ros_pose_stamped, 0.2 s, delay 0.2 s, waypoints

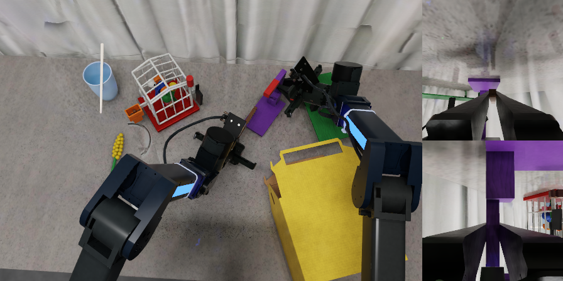R 638 -169 89, 52 74 -42, -82 57 0, 14. L 485 -46 49, 64 -39 -66, 52 86 0, 10. Camera 138 -3 873, 39 2 -92, 2 -100 -2
right_pose: {position: {x: 0.6375, y: -0.1691, z: 0.0894}, orientation: {x: -0.389, y: 0.747, z: 0.249, w: 0.478}}
right_gripper: {position: 0.0139}
left_pose: {position: {x: 0.4851, y: -0.0459, z: 0.0494}, orientation: {x: 0.244, y: 0.877, z: -0.111, w: 0.398}}
left_gripper: {position: 0.0096}

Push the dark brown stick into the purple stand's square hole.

right_pose: {position: {x: 0.6283, y: -0.1707, z: 0.0609}, orientation: {x: -0.379, y: 0.771, z: 0.247, w: 0.448}}
right_gripper: {position: 0.0000}
left_pose: {position: {x: 0.4926, y: -0.0625, z: 0.0468}, orientation: {x: 0.261, y: 0.876, z: -0.116, w: 0.388}}
left_gripper: {position: 0.0000}
